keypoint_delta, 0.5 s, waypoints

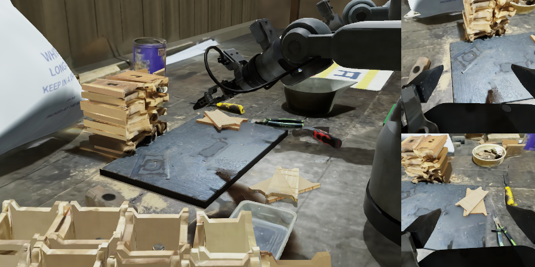R 225 303 1304, -76 56 32, 39 -1 92, 101. L 17 313 944, -62 58 53, 65 1 76, 101. Camera 551, 0 38 92, 100 0 0

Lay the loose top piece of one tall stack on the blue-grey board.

L456492548493505495502507488
